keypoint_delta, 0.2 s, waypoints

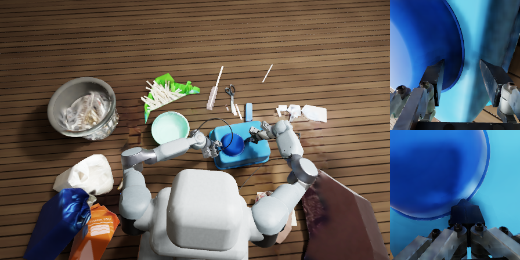R 352 1366 456, -54 84 2, 36 21 91, 0. L 177 1354 410, 52 84 14, -81 54 -21, 40. Camera 1502, 1 93 37, 100 -1 0

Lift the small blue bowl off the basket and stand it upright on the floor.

R490502497499498497498499497 L506492501507497501499501500
